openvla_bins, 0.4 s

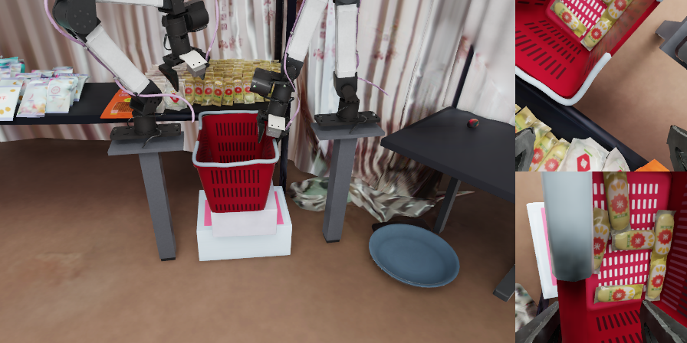R 32 -99 1172, -26 89 38, -96 -20 -20, 49. L -210 -278 1109, 11 77 62, -72 49 -48, 90. Camera 518, 0 -84 -54

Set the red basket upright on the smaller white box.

146 99 113 127 132 117 143 128 128 128 128 128 128 255
